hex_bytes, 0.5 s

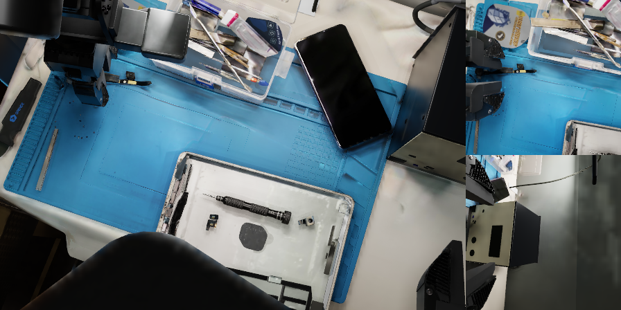R 265 627 32, 16 27 95, 99 -2 -16, 82. L -169 794 255, -1 100 -1, -15 -1 -99, 19. Camera 838, 0 98 18, 100 0 0

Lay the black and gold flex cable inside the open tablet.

8008008008008008000007C87AC83F800800800C00
